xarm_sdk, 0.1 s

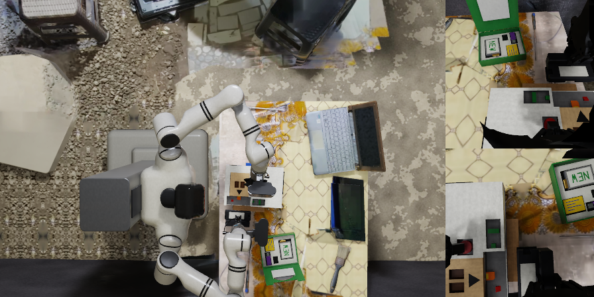R 243 -132 112, 0 0 -100, -5 -100 0, 22. L 309 10 110, -3 -47 -88, -100 6 1, 0. Camera 201 215 1998, -1 -3 -100, 100 0 -1
right.set_servo_cartesian([243.0, -132.0, 112.1, -179.8, -0.2, -2.9])
right.set_gripper_position(299)
left.set_servo_cartesian([309.5, 10.4, 110.3, 179.5, -28.0, -93.1])
left.set_gripper_position(0)

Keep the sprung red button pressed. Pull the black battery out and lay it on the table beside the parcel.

right.set_servo_cartesian([243.0, -132.0, 112.1, -179.8, -0.3, -2.9])
right.set_gripper_position(101)
left.set_servo_cartesian([309.0, 13.5, 116.0, 179.5, -27.8, -93.2])
